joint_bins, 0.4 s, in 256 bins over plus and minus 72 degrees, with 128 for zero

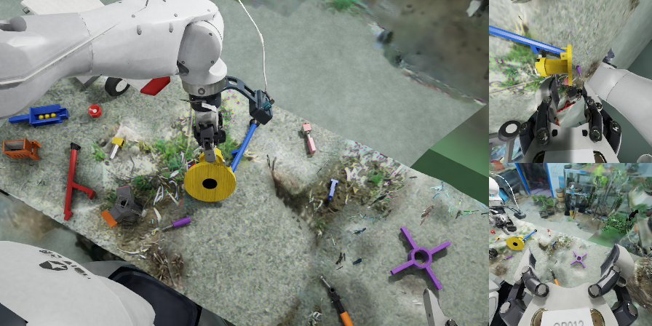R joints -117 -44 161 -121 2 -27 69, 354 -452 369, 90 35 -27, 37 -93 0, 126. L joints 168 96 -124 -47 -72 -39 -73, 429 0 138, -40 -26 -88, -76 -44 48, 44. Camera 176 -213 956, 30 17 -94, 48 -88 0

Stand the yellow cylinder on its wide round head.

128 128 128 128 128 128 128 255 131 131 130 127 131 129 134 46
